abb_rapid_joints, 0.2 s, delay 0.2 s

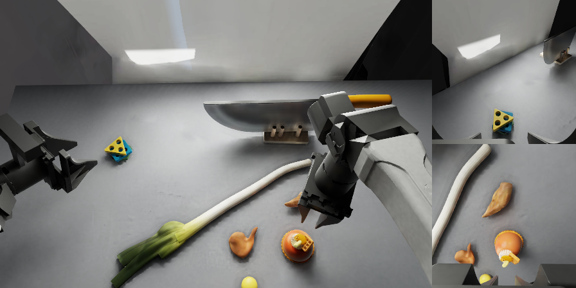R joints 16 116 104 -78 0 37, 331 -131 124, 0 0 -100, -37 -93 0, 23. L joints 26 108 62 9 59 32, 453 323 104, 75 -59 -31, -62 -79 0, 63. Camera 142 32 736, 49 2 -87, 5 -100 0
T_ROB_R: MoveAbsJ [15.8,116.0,103.7,-78.1,-0.1,37.1], vmax, fine, tool0;
T_ROB_R: g_MoveTo 23.1;
T_ROB_L: MoveAbsJ [26.0,107.7,62.2,8.8,58.8,32.4], vmax, fine, tool0;
T_ROB_L: g_MoveTo 63.2;

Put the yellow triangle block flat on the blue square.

T_ROB_R: g_MoveTo 22.6;
T_ROB_L: MoveAbsJ [26.0,108.0,62.7,8.0,58.8,32.8], vmax, fine, tool0;
T_ROB_L: g_MoveTo 63.7;
